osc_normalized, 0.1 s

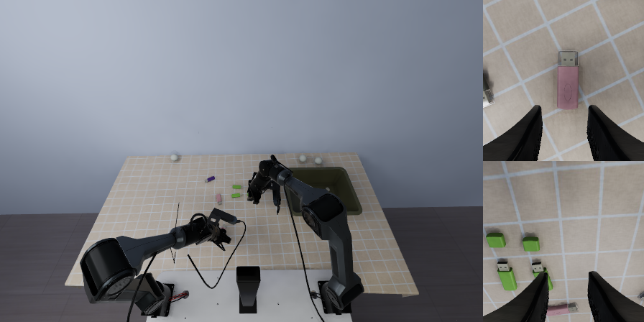R 368 -28 68, 1 31 -95, -100 4 0, 33. L 210 109 46, 30 -13 -95, -42 -91 -1, 33. Camera -70 9 866, 62 0 -78, -1 -100 -1

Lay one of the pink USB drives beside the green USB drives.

[-0.002, 0.002, 0.003, 0.000, 0.000, 0.000, 0.31, 0.000, 0.000, 0.000, 0.000, 0.000, 0.000, 0.32]
